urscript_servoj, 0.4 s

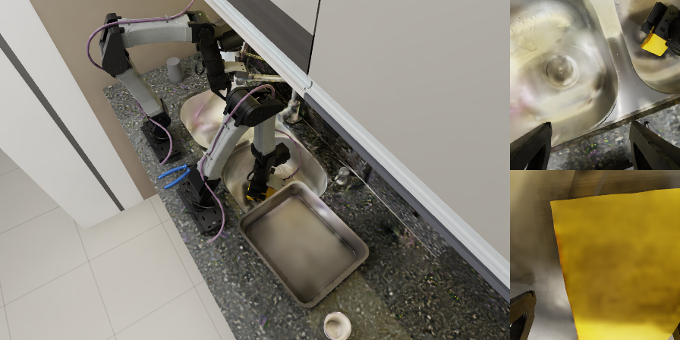R joints 4 128 39 -2 -2 54, 243 -137 24, -2 3 -100, -77 -64 -1, 88. L joints -12 76 68 -73 7 8, 236 90 349, 14 -15 -98, -35 -93 9, 53. Camera -123 -676 1122, 30 48 -83, 85 -53 0
servoj([0.0709, 2.2350, 0.6796, -0.0324, -0.0362, 0.9441]) # right
rq_move(5) # right
servoj([-0.2117, 1.3227, 1.1950, -1.2764, 0.1138, 0.1309]) # left
rq_move(103) # left

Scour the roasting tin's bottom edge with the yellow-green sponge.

servoj([0.0719, 2.0979, 0.6635, -0.1918, -0.0309, 0.9432]) # right
rq_move(1) # right
servoj([-0.2117, 1.3227, 1.1950, -1.2749, 0.1138, 0.1308]) # left
rq_move(101) # left
